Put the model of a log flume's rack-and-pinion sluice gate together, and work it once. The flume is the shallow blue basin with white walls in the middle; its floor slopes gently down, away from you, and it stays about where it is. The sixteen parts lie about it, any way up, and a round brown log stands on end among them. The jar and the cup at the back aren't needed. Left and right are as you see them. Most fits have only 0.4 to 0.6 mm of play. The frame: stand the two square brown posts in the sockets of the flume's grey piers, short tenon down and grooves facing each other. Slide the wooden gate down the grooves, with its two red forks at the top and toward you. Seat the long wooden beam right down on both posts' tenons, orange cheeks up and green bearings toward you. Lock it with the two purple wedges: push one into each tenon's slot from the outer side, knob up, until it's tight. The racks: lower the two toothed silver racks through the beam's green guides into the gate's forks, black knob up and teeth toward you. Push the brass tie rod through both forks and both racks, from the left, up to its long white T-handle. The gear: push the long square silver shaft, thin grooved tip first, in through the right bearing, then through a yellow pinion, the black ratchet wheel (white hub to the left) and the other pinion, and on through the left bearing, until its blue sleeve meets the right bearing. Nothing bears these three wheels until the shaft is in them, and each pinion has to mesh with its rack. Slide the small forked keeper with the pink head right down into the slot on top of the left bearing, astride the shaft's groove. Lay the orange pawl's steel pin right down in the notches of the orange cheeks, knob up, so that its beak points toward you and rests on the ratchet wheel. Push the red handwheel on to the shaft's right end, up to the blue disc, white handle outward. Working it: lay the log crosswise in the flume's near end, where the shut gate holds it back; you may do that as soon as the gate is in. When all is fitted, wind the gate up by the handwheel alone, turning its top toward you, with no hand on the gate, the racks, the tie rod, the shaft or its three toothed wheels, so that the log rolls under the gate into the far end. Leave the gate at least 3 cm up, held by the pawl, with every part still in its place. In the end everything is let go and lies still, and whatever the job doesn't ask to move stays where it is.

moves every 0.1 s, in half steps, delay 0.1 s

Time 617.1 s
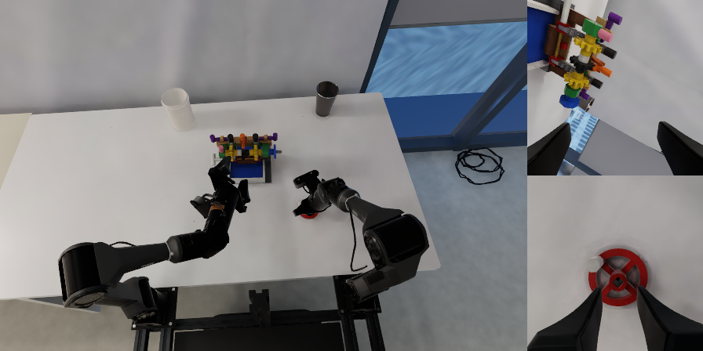C561 R534739351490597521590500545035 L475683356517523596460413529089

R491532514
R492518509
R494506508
R494500505
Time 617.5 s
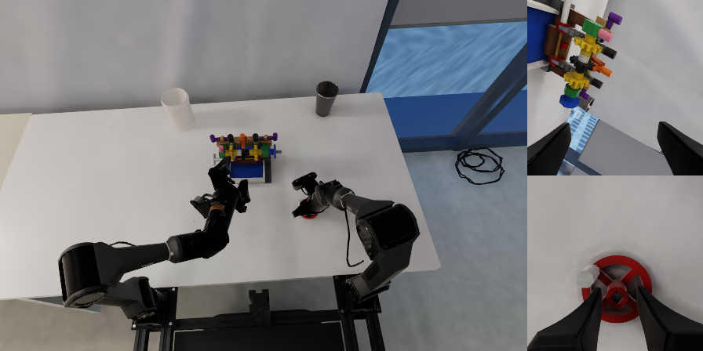C561 R533744352490597522589499545035 L475683356517523596460413529089

R494498505
R494498505
R494498505
R496498504503500503465
